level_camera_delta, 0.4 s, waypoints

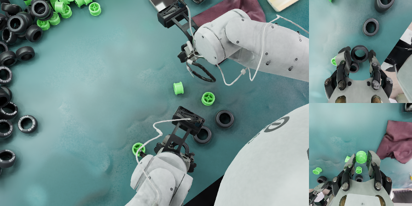R 90 868 393, -21 93 30, 81 0 59, 33. L 63 906 135, 21 90 39, 88 0 -48, 49. Camera 961, 0 96 28, 100 0 0

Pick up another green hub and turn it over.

R499499499499500500493 L501499500499500500478
